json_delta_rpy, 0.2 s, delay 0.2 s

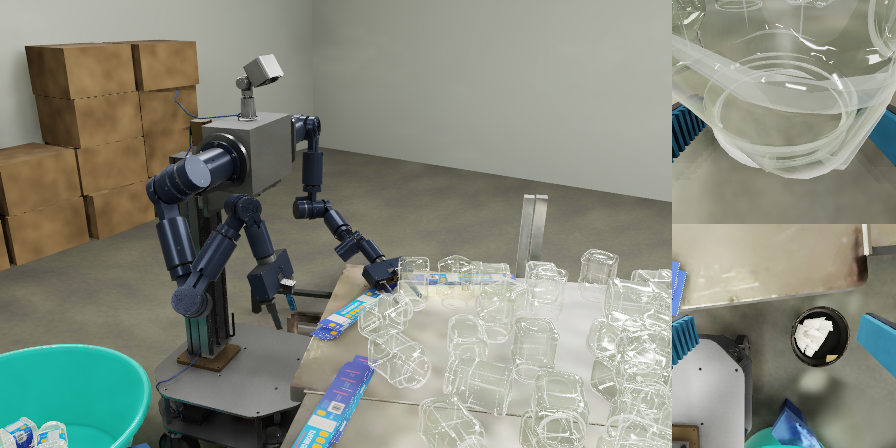R 310 -412 143, 29 4 -96, 4 -100 -3, 92. L 535 41 18, 73 -57 -38, -61 -79 0, 84. Camera 918 -1671 909, -33 88 -34, 94 35 0

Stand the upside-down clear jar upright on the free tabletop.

{"left": {"position": {"x": -1.2, "y": 0.7, "z": 8.6}, "grip": 0.48}}
